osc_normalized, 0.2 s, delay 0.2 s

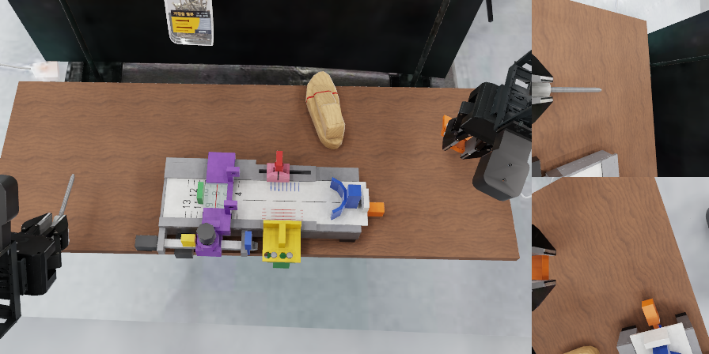R 560 -286 195, 13 20 -97, 30 93 23, 24. L 397 273 201, 71 -5 -70, -7 -100 -1, 14. Camera 144 -27 936, 42 2 -91, 5 -100 0

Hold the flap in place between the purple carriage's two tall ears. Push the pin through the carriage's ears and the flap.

[-0.033, 0.068, 0.056, 0.075, 0.076, -0.092, 1.00, -0.042, -0.166, 0.024, 0.007, -0.005, 0.027, 1.00]
